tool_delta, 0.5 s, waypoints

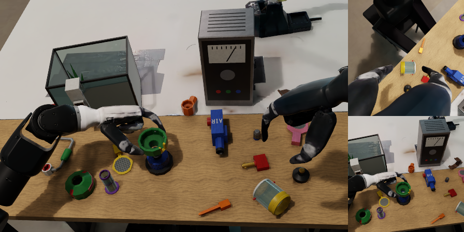R 100 502 331, -40 86 -32, -62 0 79, 51, tips -18 68 182, -20 140 190, -26 87 129, -44 91 126, -64 96 121. L -143 623 458, 65 51 -57, 65 2 76, 61, tips 9 84 159, 9 169 163, 19 114 109, 36 109 105, 54 114 103. Camera 710, -11 76 64, 99 14 0

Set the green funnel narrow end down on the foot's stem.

R500500500500500500504t500500500i500499500 L506500505500499499456t500500500i500500500
